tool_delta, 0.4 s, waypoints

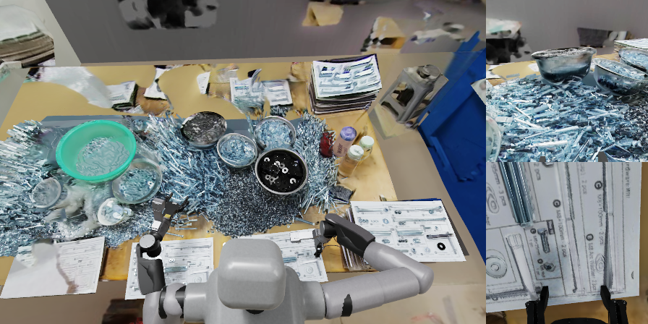R 361 1336 368, 1 100 0, 3 0 100, 69. L -277 1184 545, 27 27 92, 96 -3 -27, 70. Camera 1363, 1 85 53, 100 -1 0

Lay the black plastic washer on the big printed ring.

R500498512501500500501
